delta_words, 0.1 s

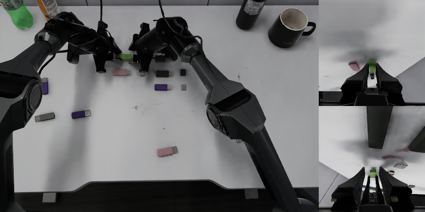R -62 833 495, -50 85 15, -1 17 -99, 36. L -112 828 491, 50 85 15, 0 -17 98, 17. Camera 852, 2 93 37, 100 -2 0

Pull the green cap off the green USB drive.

R left 1 tipaway 0 open 1 L up 3 away 1 tipaway 0 close 14
